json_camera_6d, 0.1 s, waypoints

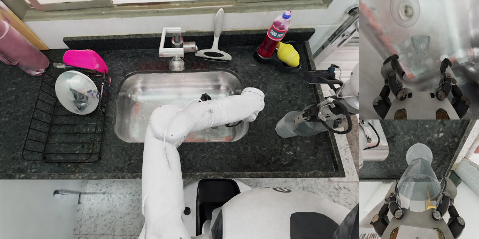R 411 5 577, 5 33 94, 100 -3 -4, 99. L 155 -19 869, -35 12 93, 42 -87 27, 96. Camera 924, -4 -32 -95
{"right": {"position": [0.411, 0.005, 0.577], "rotation": [-0.013, -0.943, 0.332, 0.999, -0.028, -0.041], "gripper": 0.099}, "left": {"position": [0.155, -0.019, 0.869], "rotation": [-0.838, -0.486, -0.248, 0.422, -0.865, 0.270], "gripper": 0.096}}

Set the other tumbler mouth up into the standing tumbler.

{"right": {"position": [0.410, -0.007, 0.591], "rotation": [-0.009, -0.944, 0.331, 0.999, -0.022, -0.036], "gripper": 0.060}, "left": {"position": [0.147, -0.018, 0.889], "rotation": [-0.835, -0.490, -0.252, 0.427, -0.864, 0.267], "gripper": 0.095}}
